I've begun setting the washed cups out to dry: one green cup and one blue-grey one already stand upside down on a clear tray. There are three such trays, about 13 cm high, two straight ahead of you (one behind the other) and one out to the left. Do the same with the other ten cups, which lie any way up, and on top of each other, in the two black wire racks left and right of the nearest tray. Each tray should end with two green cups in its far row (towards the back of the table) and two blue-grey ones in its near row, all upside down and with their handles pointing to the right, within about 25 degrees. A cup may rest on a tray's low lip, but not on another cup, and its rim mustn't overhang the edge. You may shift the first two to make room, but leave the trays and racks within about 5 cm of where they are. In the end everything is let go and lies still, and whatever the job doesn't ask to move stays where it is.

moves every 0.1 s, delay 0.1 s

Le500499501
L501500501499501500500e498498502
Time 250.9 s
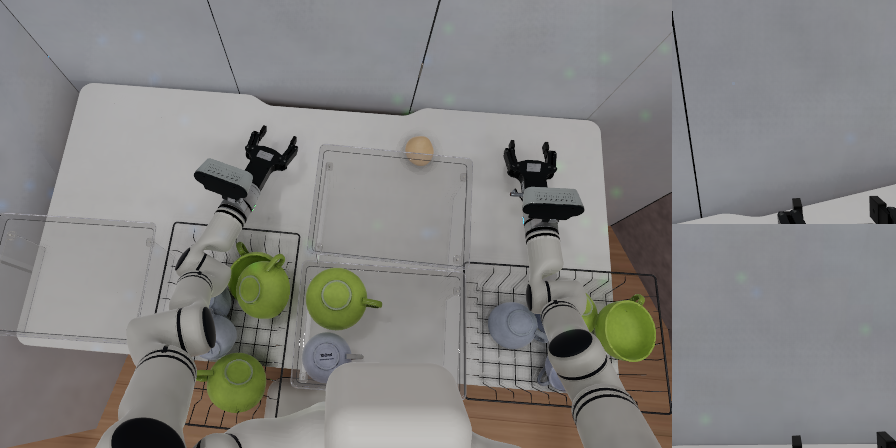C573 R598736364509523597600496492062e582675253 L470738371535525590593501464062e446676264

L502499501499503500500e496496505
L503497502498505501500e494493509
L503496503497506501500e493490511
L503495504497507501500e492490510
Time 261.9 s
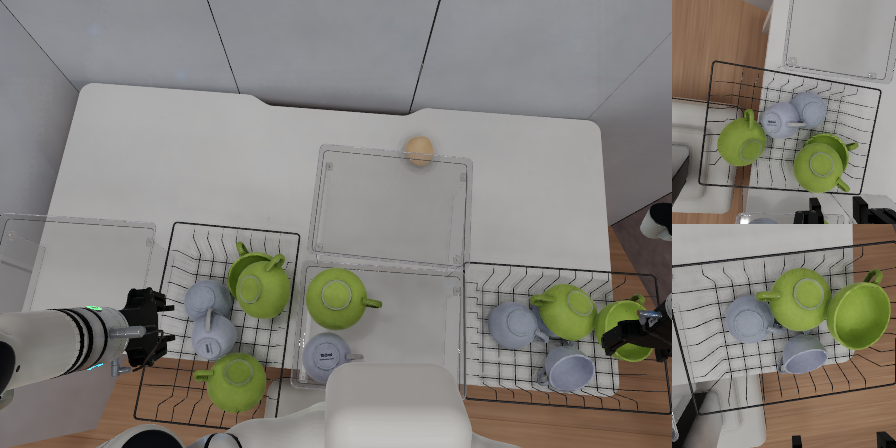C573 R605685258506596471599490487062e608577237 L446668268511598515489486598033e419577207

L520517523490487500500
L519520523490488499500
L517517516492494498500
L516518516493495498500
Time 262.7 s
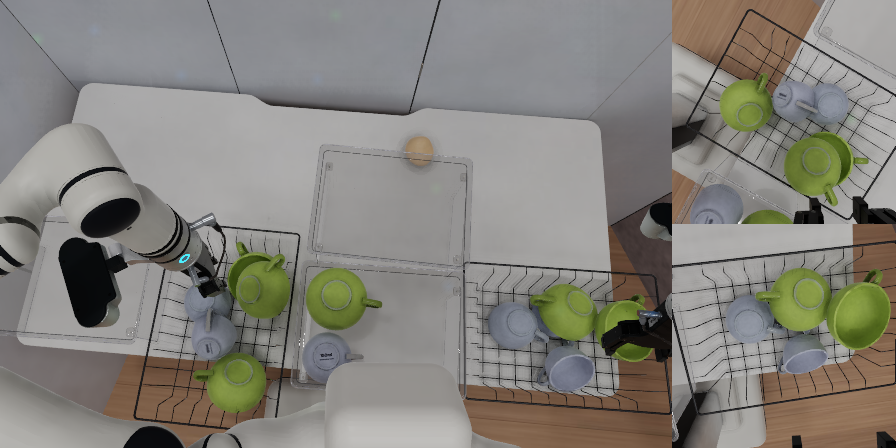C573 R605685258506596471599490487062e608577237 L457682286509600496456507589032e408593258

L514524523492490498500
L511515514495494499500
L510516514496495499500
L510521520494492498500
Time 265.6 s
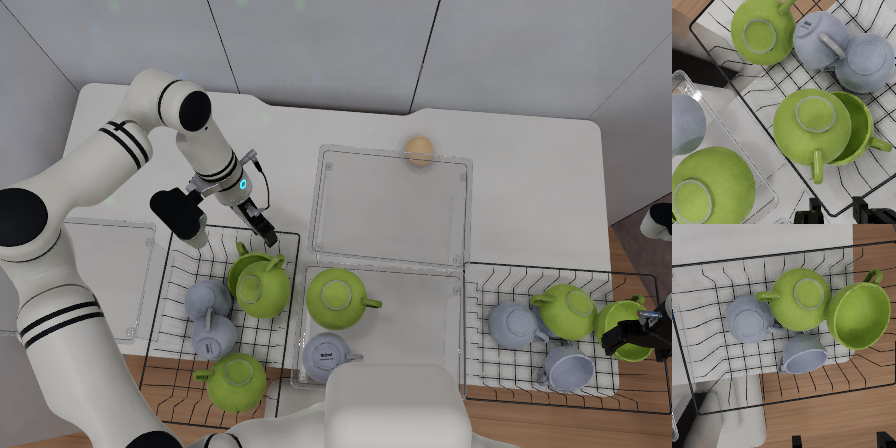C573 R605685258505596471599490487062e608577237 L469714306521595478431530566032e424621284

L506530492
L505527491498500500500
L503515495
L502513497
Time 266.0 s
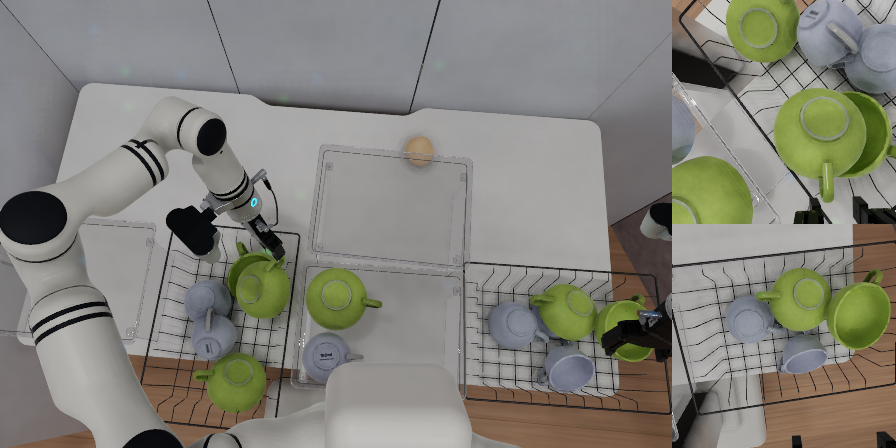C573 R605685258505596471599490487062e608577237 L471723304521595477431531566032e425625284

L502514497
L502514496
L502511497
L502509497
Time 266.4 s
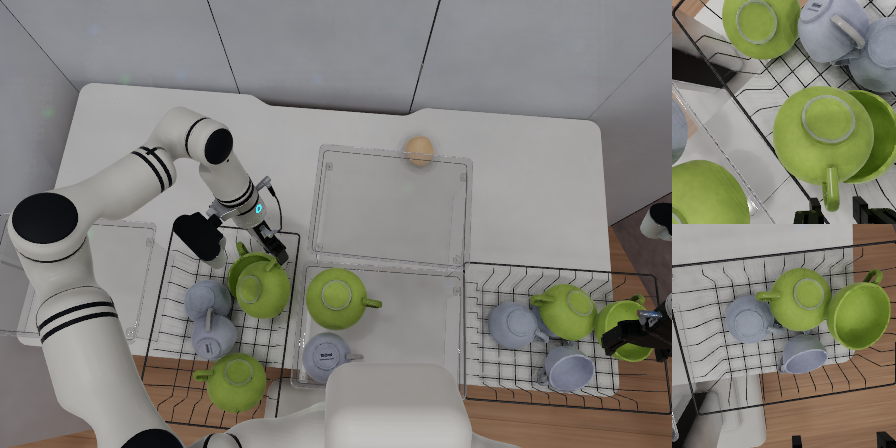C573 R605685258505596471599490487062e608577237 L472728303521595477431531566032e426628285

L500507498
L500506498
L501507498
L501508498
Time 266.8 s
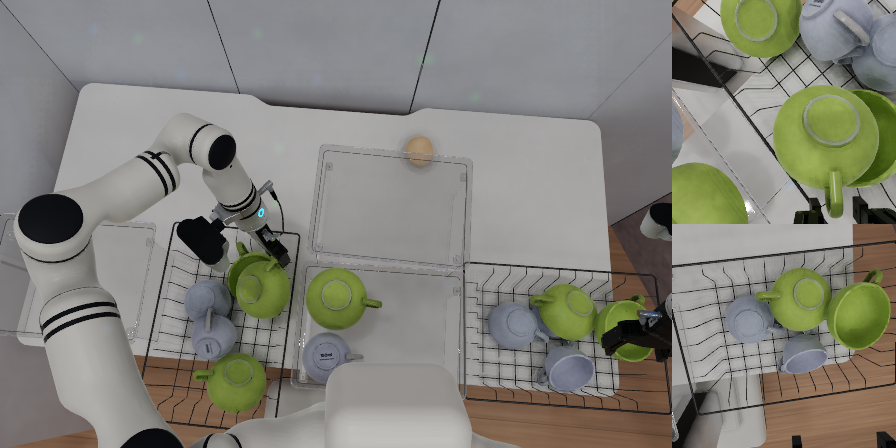C573 R605685258505596471599490487062e608577237 L473730302521595477431531566032e426629285

L501507498
L500504499500500500468
L500502500500500500468
L499501500500500500480
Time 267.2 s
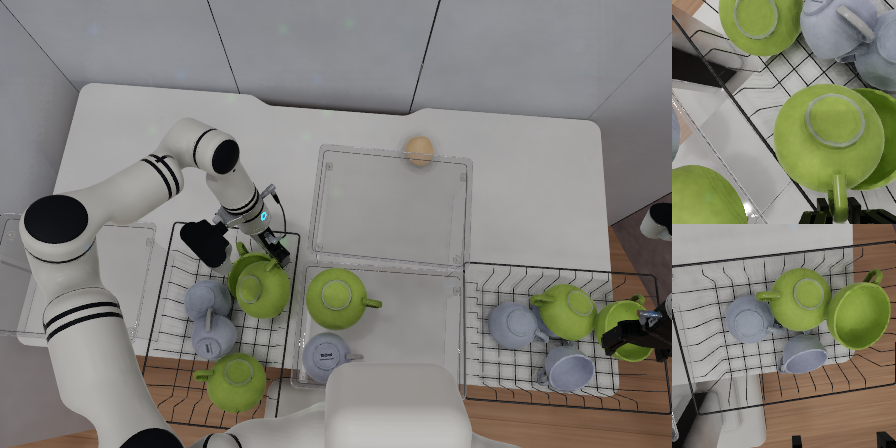C573 R605685258505596471599490487062e608577237 L473732302521595477432531566011e426630285

L499501500500500500490
L499501500500500500490
L499501500500499500490
hold
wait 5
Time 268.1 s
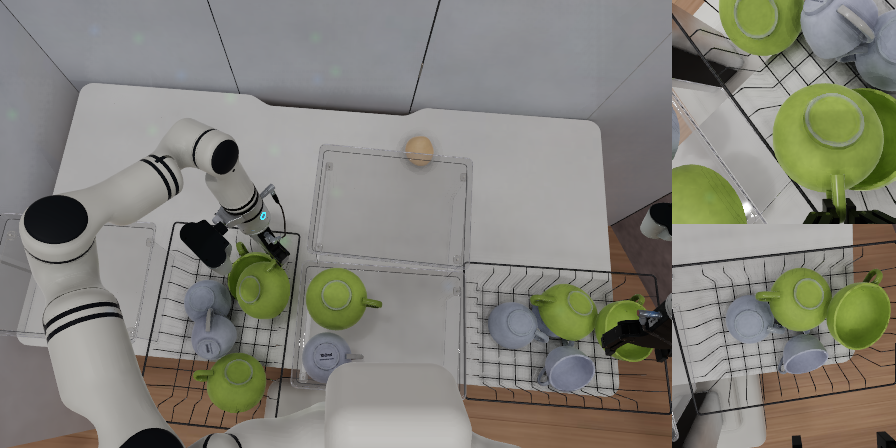C573 R605685258505596471599490487062e608577237 L473732302521595477431531566011e426630285

hold
R502505502500496500464 L500485500
R505509505499492501464 L500470500
R504507503498494500477 L500477501
R503506502498496500495 L493478502502503501490
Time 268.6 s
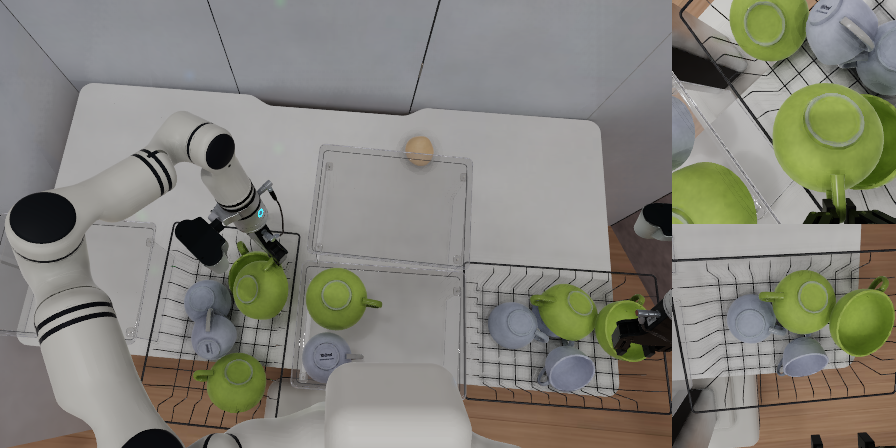C573 R606687259507596471599491493030e608578239 L473727301521595477431531565011e425626284

R503507503498494501500 L485472500502505502490
R504508504499493501500 L482467501502505502490
R504508504499493500500 L477473501502506503490
R504508503498494500500 L471478501502508504490
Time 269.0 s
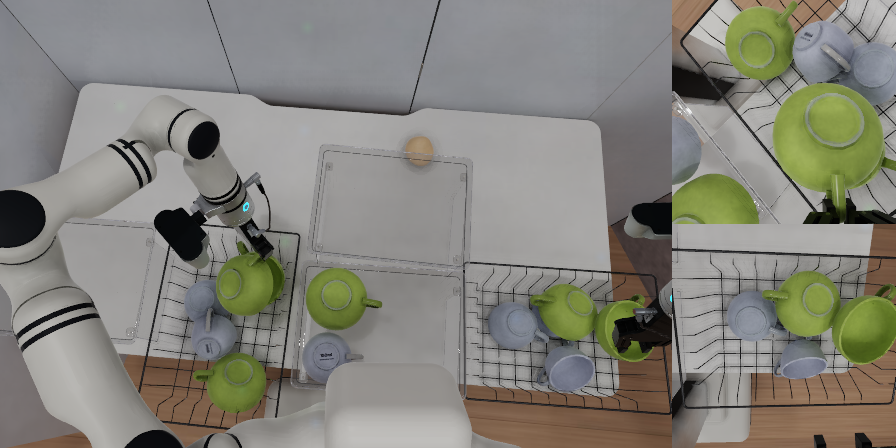C573 R607690260508595470600492503027e607579243 L466715301516596478435527571011e421617282

R504508504498494501500 L468480501502508504490
R503505502499496500500 L480487501502505503490
R502505502499496500500 L479487500502505503490
R503507503498494501500 L473484499501508504490
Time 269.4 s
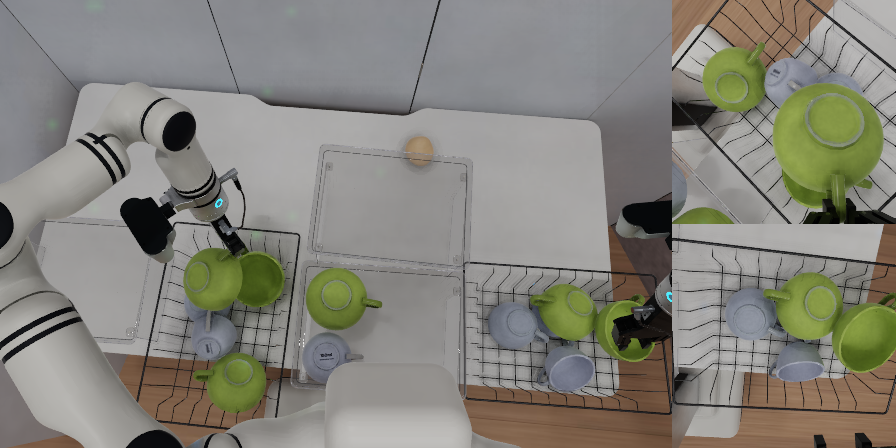C573 R609692262510594469599493511027e607581246 L455710301510597479442523578011e418612279

R504508504498493501500 L466482500501509506490
R502506502499496500500 L479487501501506504490
R503505502499496500500 L478489502501506504490
R504506503498494501500 L471489501500509505490
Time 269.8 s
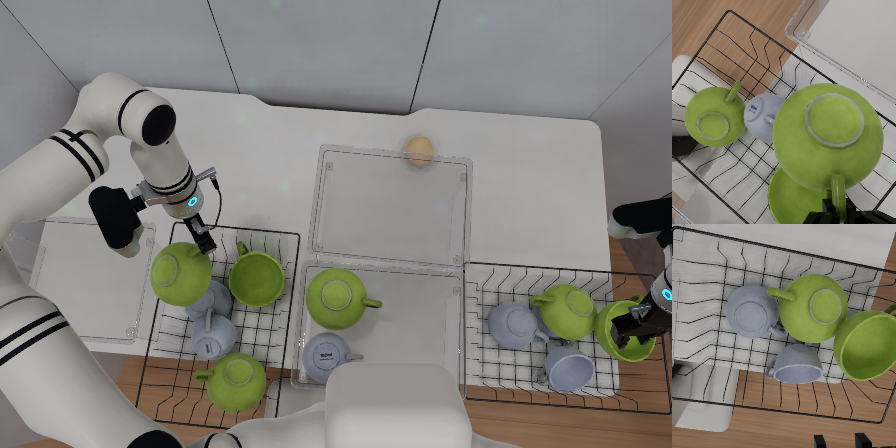C573 R610695263511594468598494518027e606582249 L445705301502598479448519583011e417608277

R504508504498494501500 L464487501500509507490
R502506502499496500500 L478490502501506504490
R503506502499496500500 L477493503501506504490
R503507503498494501500 L469495502500508505490
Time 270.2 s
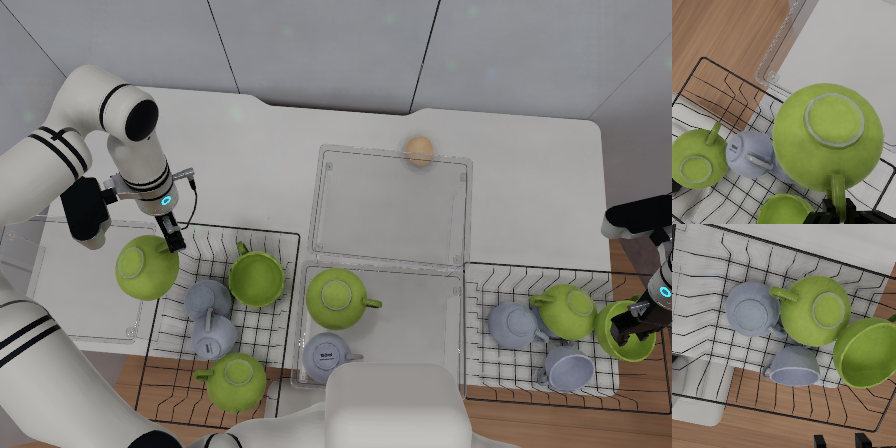C573 R611697264512594467597496525027e606584251 L434702301493598480457515589011e415605274

R504508504498493501500 L462495502500508507490
R503505502499496500500 L475496501500505505490
R503505502499496500500 L476498501501504504490
R504507504498494501500 L469499502501507505490
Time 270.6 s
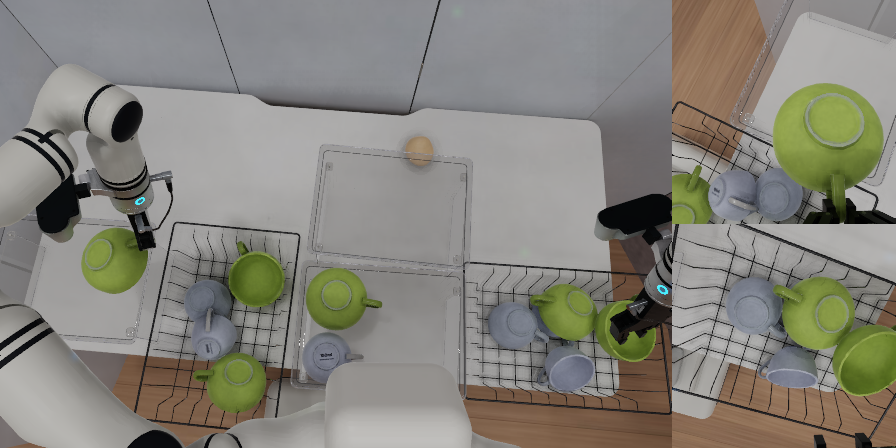C573 R612699265514593466594498533027e606586254 L421701302483597482467512594011e414603273

R504508504498493501500 L461499502500507507490
R502505501498496500500 L476499502500504504490
R502505502498496500500 L476500502501504504490
R503507504498494501500 L469501503502506505490
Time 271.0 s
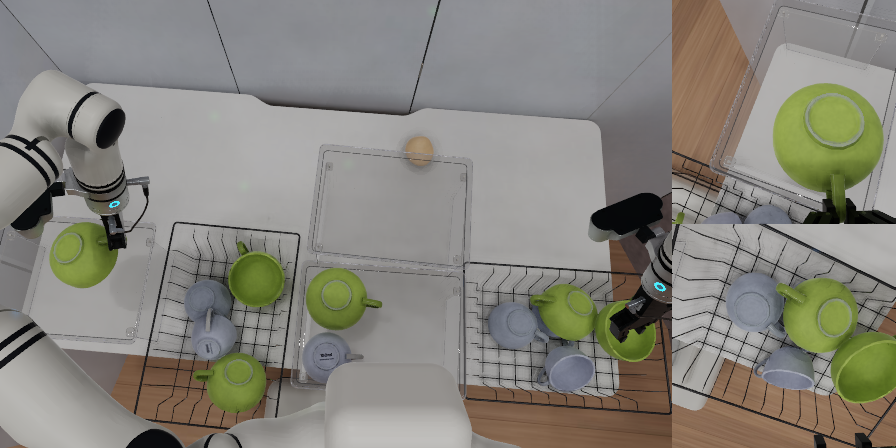C573 R613701266516592465592499539027e605588256 L410701303475596484473509596011e412602271

R504508503498494501500 L461501502501507506490
R503506501499496500500 L475500502501504504490
R503506502499496500500 L475500502501503504490
R503507503498494501500 L469501503502506505490
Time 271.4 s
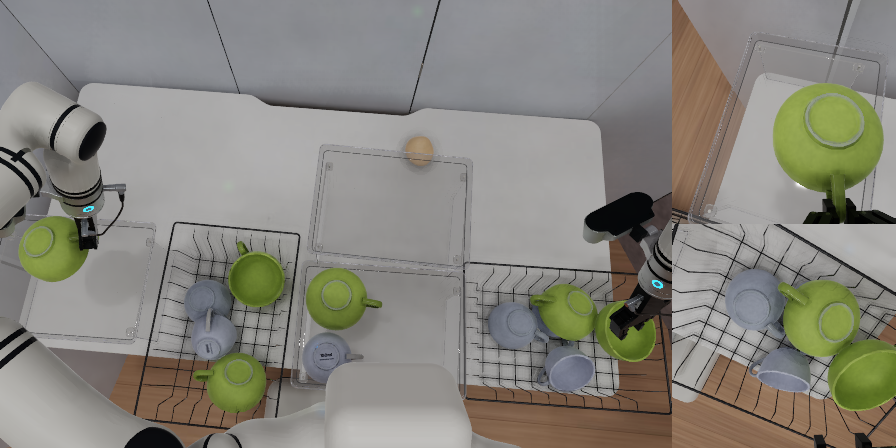C573 R615704268517592465589501546027e605591259 L398702304468594488481506598011e410602268

R504508504498493501500 L461500502502506507490
R503505502498496500500 L475499501501504504490
R503505502499496500500 L476504502501504504490
R503507503498494501500 L471508503502505505490
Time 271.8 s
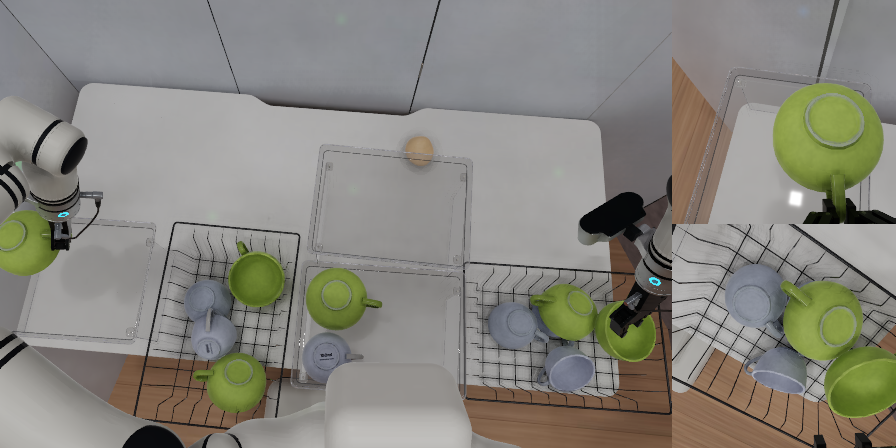C573 R616706269519591464585503552027e605593261 L386703305461592493489503599011e408601266

R503507503498494501500 L470508501502505506490
R502505502499496500500 L480505500501503504490
R502504501499496500500 L491509500
R502505502499496500500 L496513501
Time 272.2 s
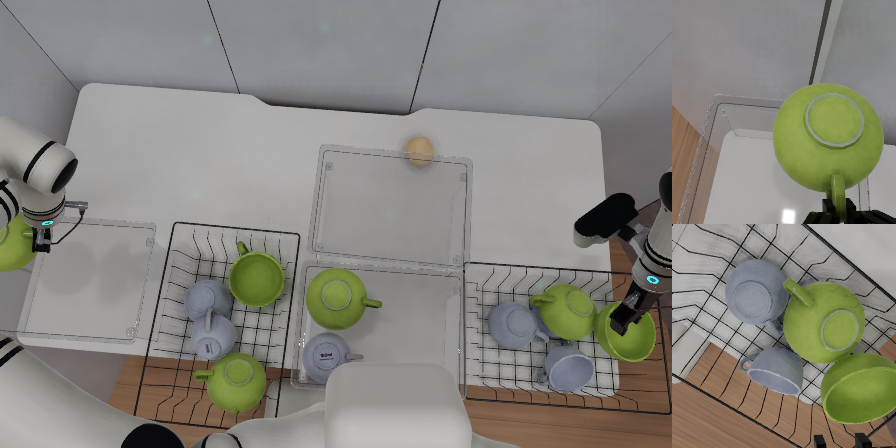C573 R617708270521591463581505559027e604596263 L377707306455589497494500600011e407603265

R502505502499497500500 L499514501
R501504502 L499511500
R501503501499498500500 L499508500
R501502501 L498507500
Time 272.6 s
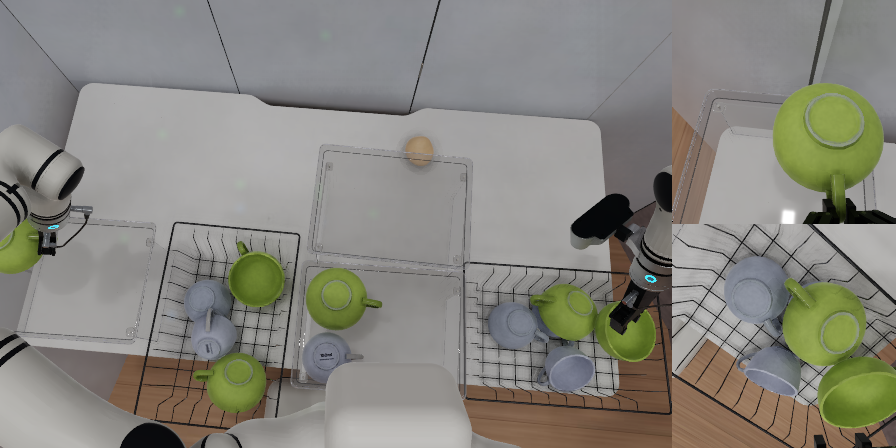C573 R618710271522590463579506561027e604597264 L377711306455589497494500600011e407606266

R501502501500498500500 L498506501500501501490
R501502501500498500500 L498506501
R501502500499498501500 L499507500
R501502500 L499505500
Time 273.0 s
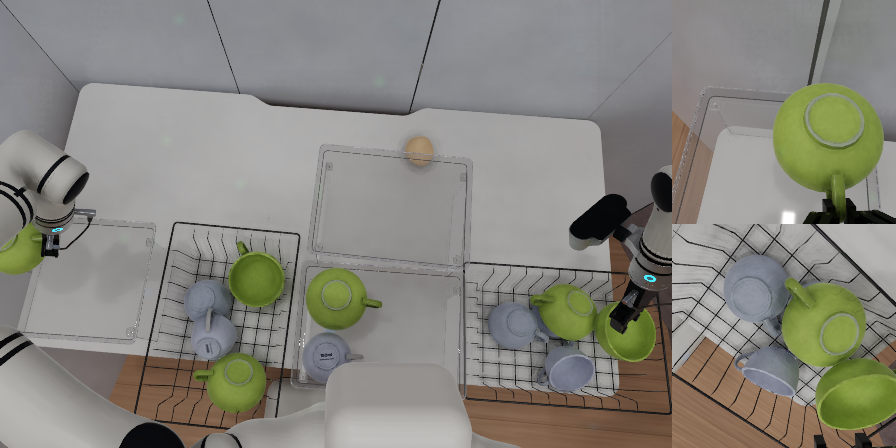C573 R618710271522590463577506563027e604597264 L376714306455589498495500600011e407607267

hold
hold
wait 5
R502513495 L500503501
R505527489 L500507501
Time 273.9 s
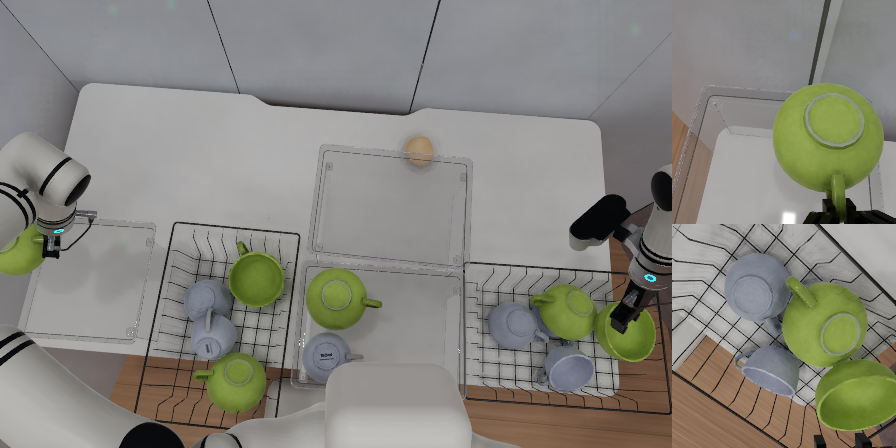C573 R618712271522590463577507563027e604599265 L376715306455589497495500600011e407608267

R507528486 L500507500
R507528485499499500500 L500508499500499499490
R507528487 L500508500
R506525486 L500507499
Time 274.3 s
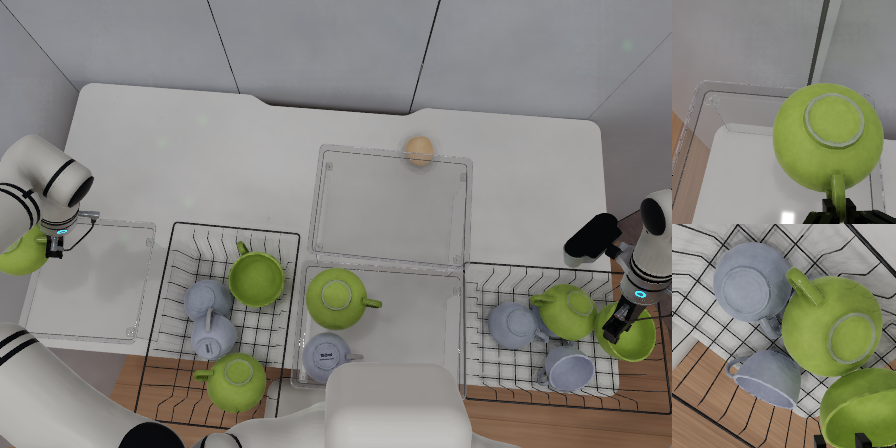C573 R621723267522591464576507564027e606604266 L376718307455589497494500600011e407610268

R503514492 L500504499
R503512493 L499504499
R504513494 L500504500
R505513492 L500504500
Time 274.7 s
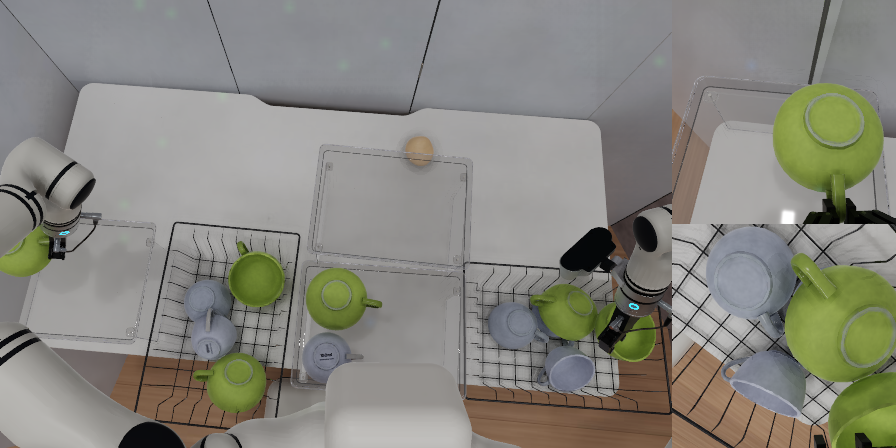C573 R622729264522590463576508564027e607609267 L376720306455589497494500600011e407611269

R504511495 L500504500
R503508496 L499503499
R503505497 L500502499
R503505497 L500502500
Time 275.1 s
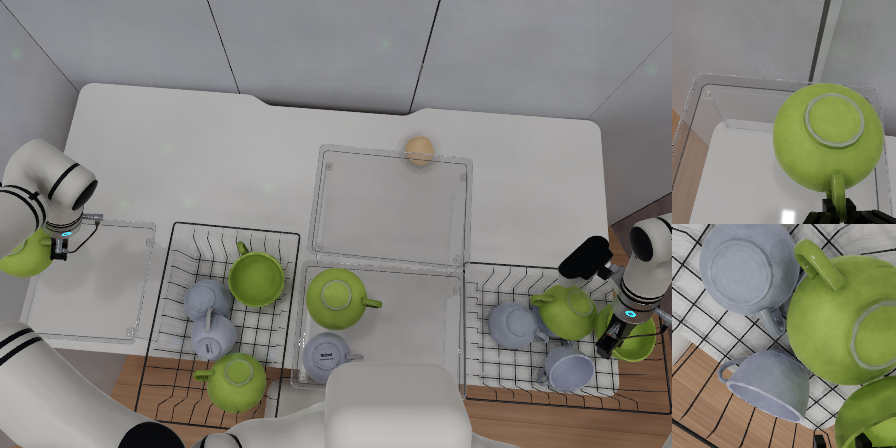C573 R623733262522590463576508564027e607612267 L376721306455589497494500600011e407612269

R503506497 L500503500
R503507497 L500504500
R503506497 L499504499
R503503498500500500472 L500502499
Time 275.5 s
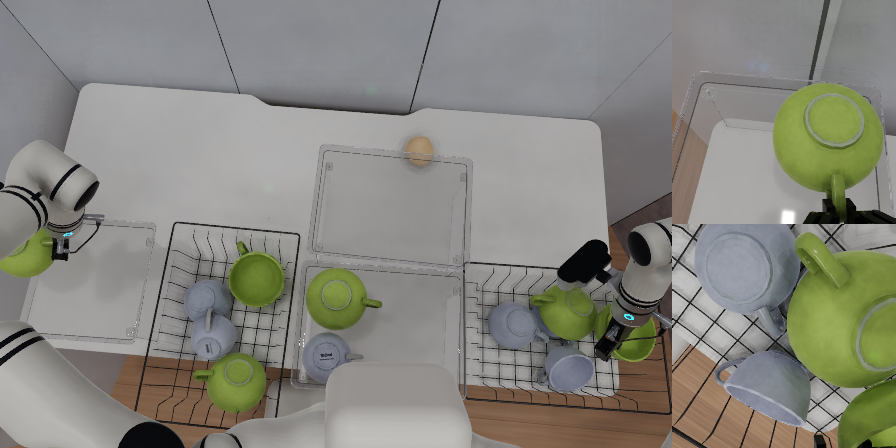C573 R623736261522590463576508564027e607613267 L376722307455589497494500600011e407613269

R502501499500500500472
R501500500501500499485
R501500500501500499494
R501500500500500500494
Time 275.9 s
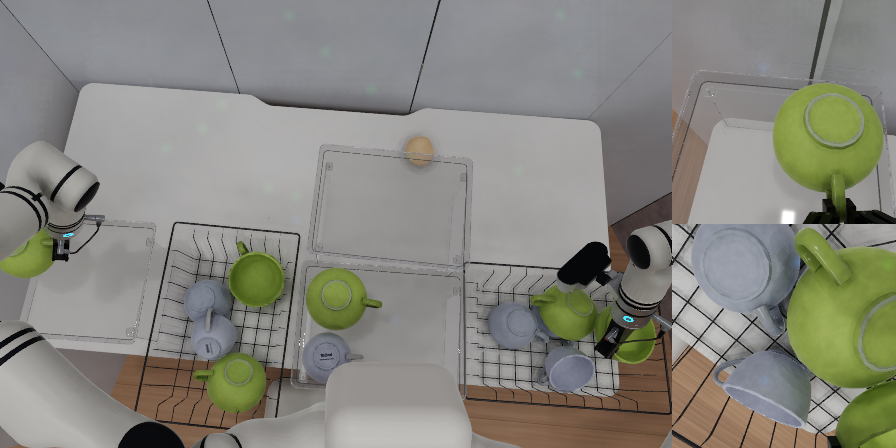C573 R623737260522590463576507564007e608614267 L376722306455589497494500600011e407613269

R501499500500500500493
hold
hold
hold
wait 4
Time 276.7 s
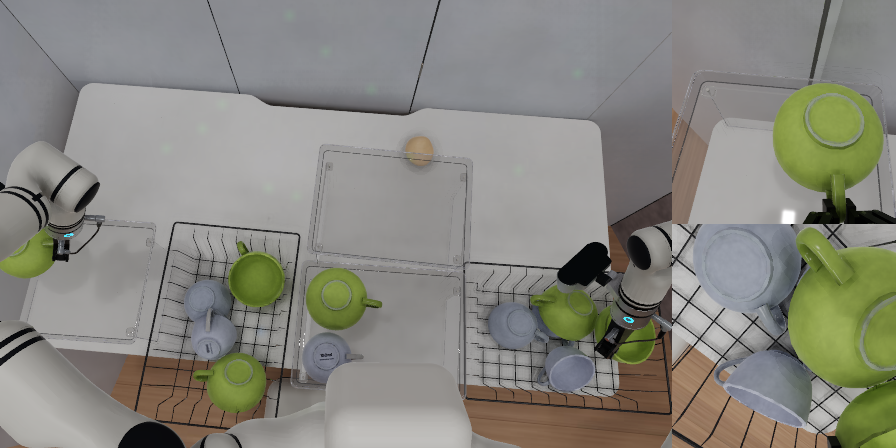C573 R623736260522591464576507564007e608612267 L376723306455589497494500600011e407613269

R502485501 L499500500500500500514
R502470501 L499500500500500500513
R498467504502500502494 L500500500500500500510
R493472506504500504494
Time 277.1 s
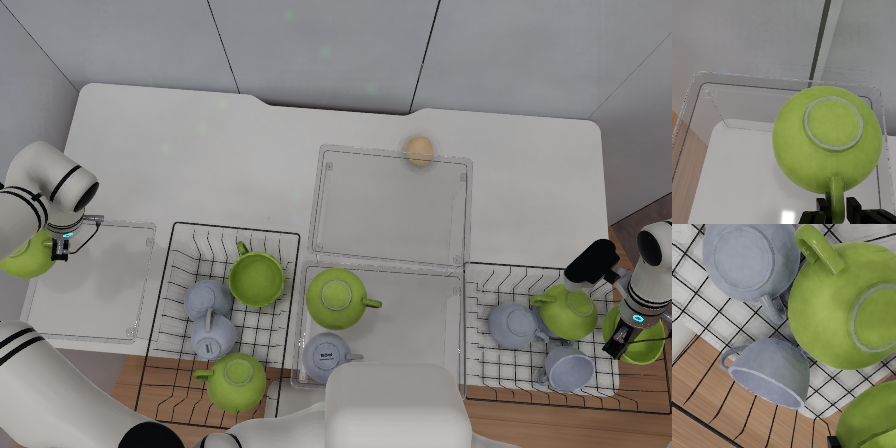C573 R624729260522590463576508564007e608608265 L376722306455589497494500600021e407612269

R489479507506500506494 L501486500
R487484508507500508494 L501471500
R489489507506501507494 L501471502
R488491507506501507494 L511474503501499497510
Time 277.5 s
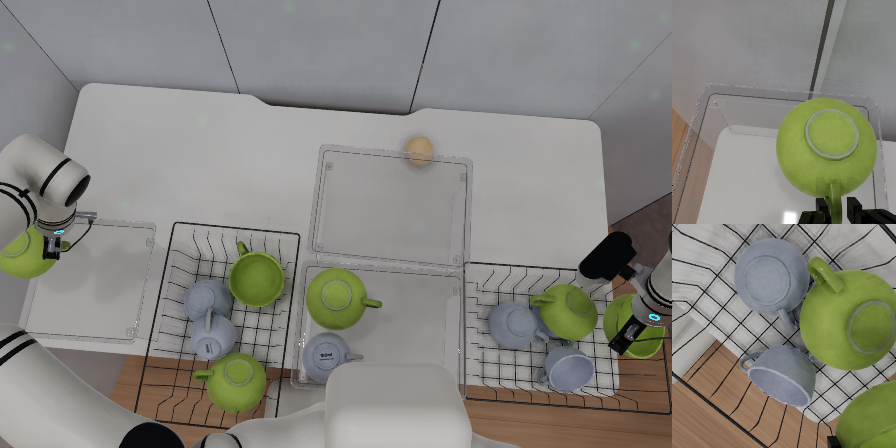C573 R620721263514595471575509566007e612599258 L375715306455589497494501600022e407608267

R485491506507500508494 L520472502501497494510
R485491507507500508494 L520473504501497494506
R486491507507501508494 L526483504501496493500
R483492508507501509494 L534492504501495490500
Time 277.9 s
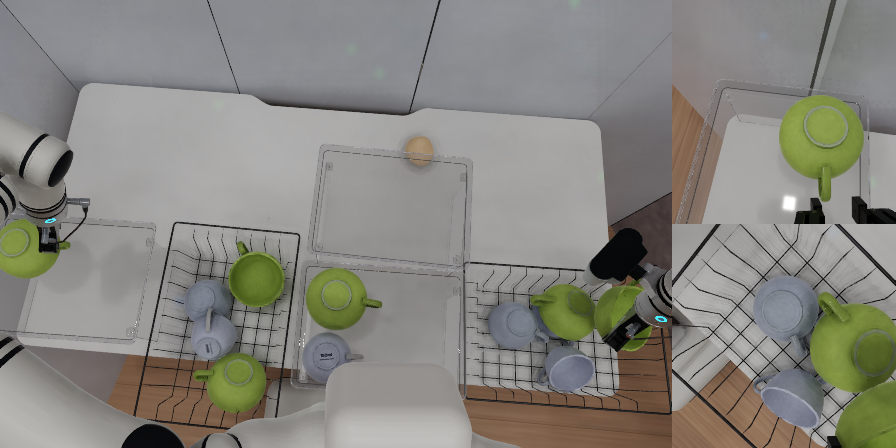C573 R614718265504598480573511567007e615594251 L382705306462592495490501599031e408601265

R485493506506501508494 L534495504500496490500
R487495505506501506494 L533494503500495491500
R488496505506500506494 L536494503500494490500
R488496505505500506494 L534495504500495490500
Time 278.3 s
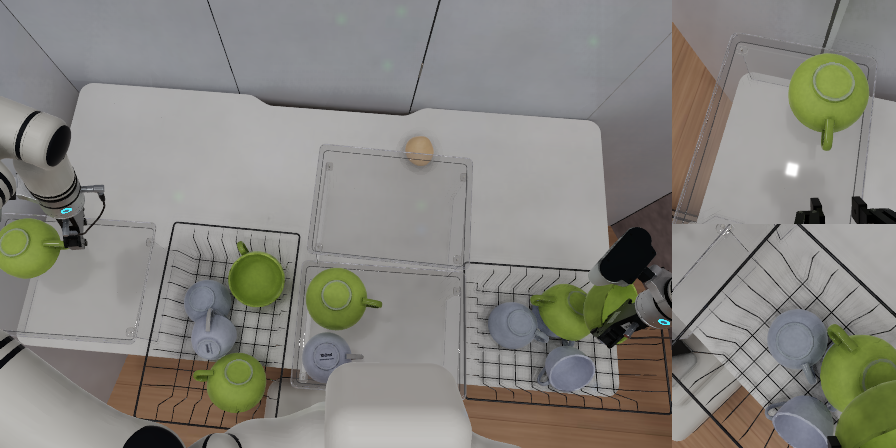C573 R608715268493599488572513569007e617592245 L395703306475597493482503598031e409600265

R486496505506501506494 L534495504500495490500
R481496507507500508494 L538495503499495489500
R482496507507500508494 L535496503499496490500
R485497505506501507494 L534496503499495490500
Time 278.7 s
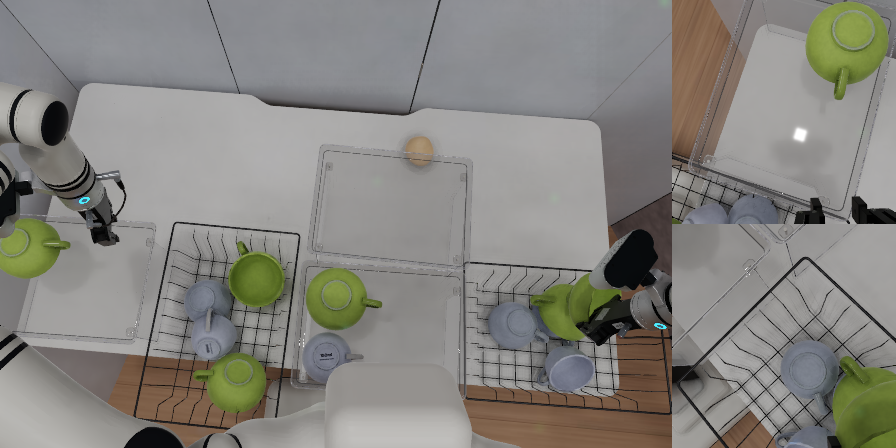C573 R601714271484599497569514571007e619591240 L409701307490599491475506597031e410599266

R483498505506501507494 L537495502498494490500
R485498505506501506494 L534495503499495491500
R485498504506501506494 L535495503499496490500
R484498505506501506494 L537494502498495489500
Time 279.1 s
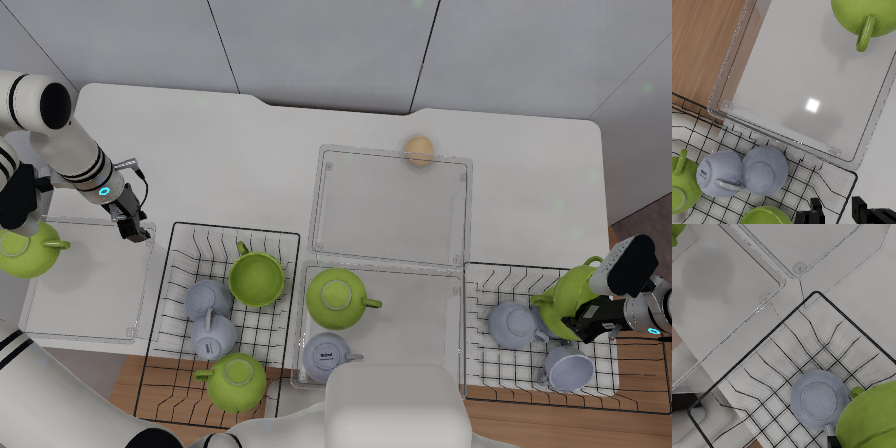C573 R594713273474596507568513572007e621591236 L424698308506599488467513594031e411600268

R485499504506501506494 L535495502498495490500
R484499504507501507494 L535495502498495490500
R482498503507502508494 L538494502498495490500
R484498502506502507494 L535495502498496491500
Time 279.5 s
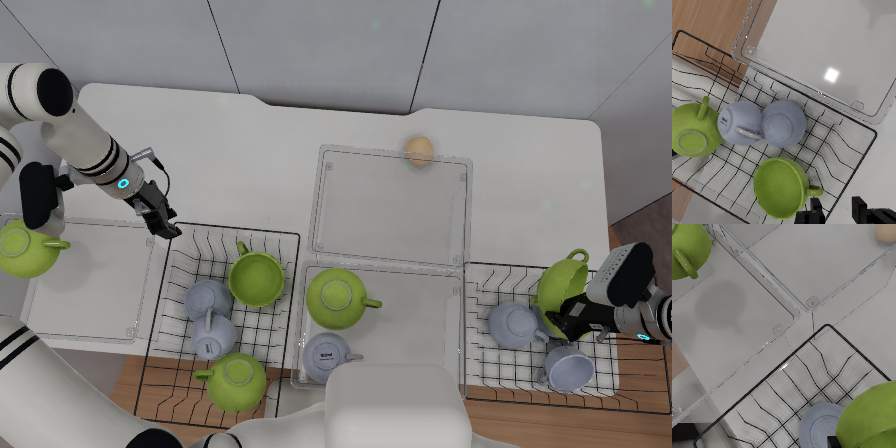C573 R586711276464592517566512574007e623592232 L438696308521597486462521590031e412601270

R487499501505502505494 L535495502497496490500
R488499501504502505494 L537494502497495489500
R489499501504501505494 L535494502497496490500
R486498501505501506494 L534495502497496491500
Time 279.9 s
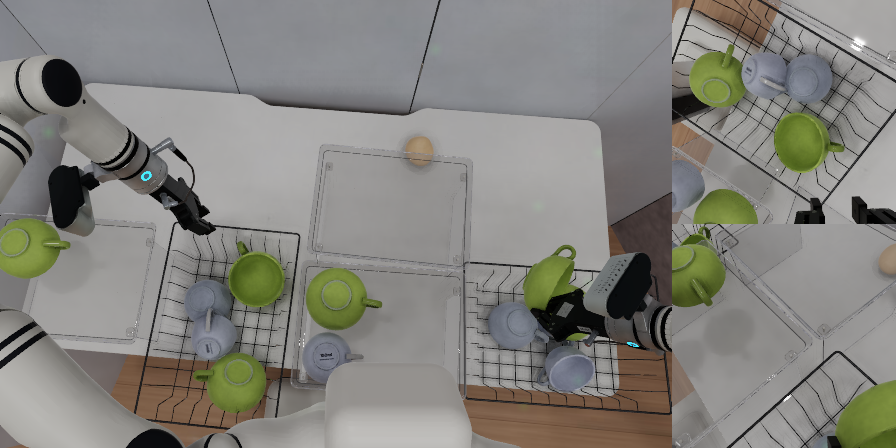C573 R581711277459588523566511575007e625594229 L449694309533593485459529587031e413603271

R482496501506501508494 L537494502497495490500
R483497499506502508494 L535494502497495490500
R486499498505503507494 L534495502496495490500
R485498497504502507494 L537495502496495490500
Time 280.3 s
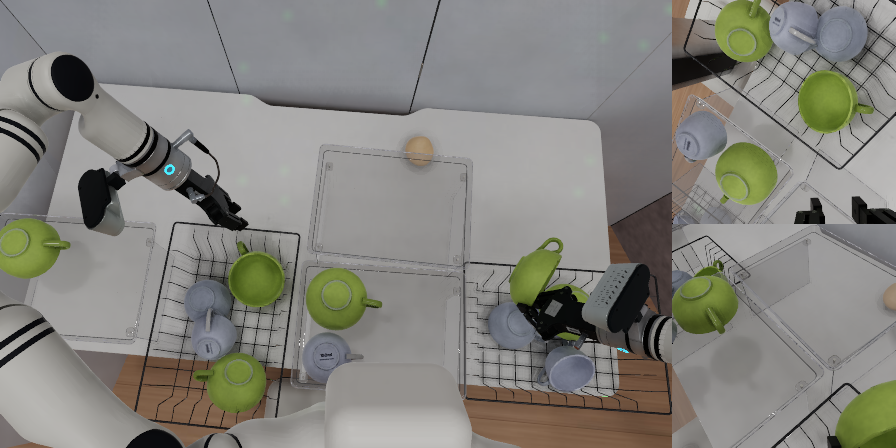C573 R574708278450580533564509576007e628599223 L464691310548586483457540581031e414606274

R487497498504501507494 L534495501497496491500
R486496499504501507494 L534494501496496490500
R484495500505502507494 L537494501495496489500
R484494500505502507494 L534495501496496491500
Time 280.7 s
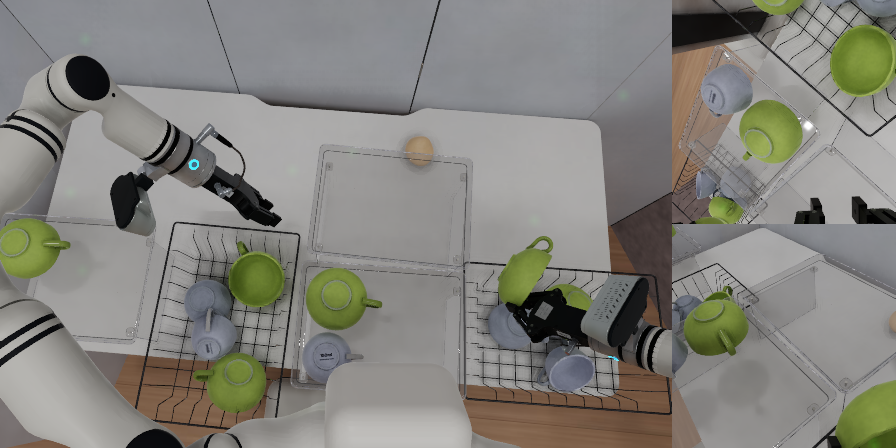C573 R569706279444573539563508577007e630604219 L477689310559579482457549576031e416608276

R482494499505502508494 L534495500496496491500
R479492502506501509494 L537494500495496490500
R480492501505501509494 L534495500495496490500
R482493502505501508494 L533495501495496490500
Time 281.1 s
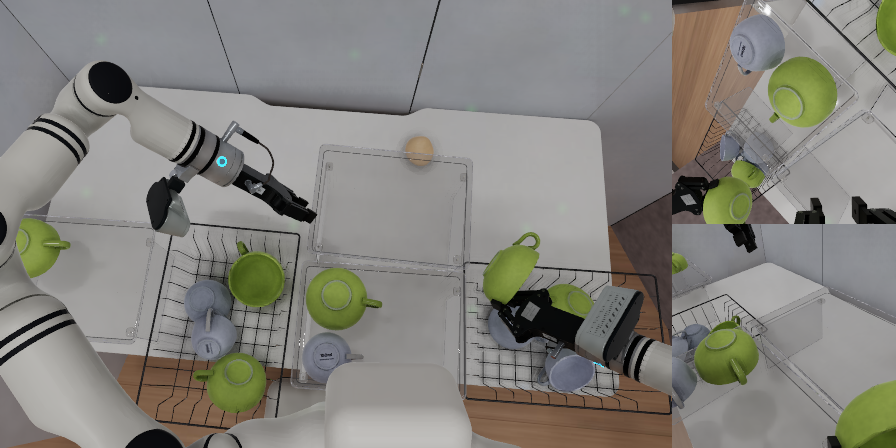C573 R562703280438564545563507577007e632611213 L490687311570569482460559570031e417612278

R483493502505501507494 L536495501494496490500
R484493502505501506494 L534495501495497491500
R481492503506500507494 L534494501495497490500
R477490505507500509494 L536493501494496489500
